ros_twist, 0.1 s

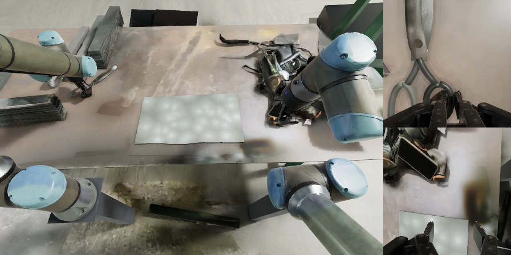R 226 -294 231, 26 -1 -97, -97 1 -26, 60. L 524 530 17, 0 0 -100, -59 -81 0, 14. Camera -139 6 745, 52 -1 -86, -3 -100 0

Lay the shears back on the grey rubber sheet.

right_twist: {linear: {x: 0.000, y: 0.000, z: 0.000}, angular: {x: 0.00, y: 0.00, z: 0.00}}
right_gripper: {position: 0.060}
left_twist: {linear: {x: -0.011, y: -0.013, z: 0.004}, angular: {x: 0.00, y: 0.00, z: 0.00}}
left_gripper: {position: 0.000}
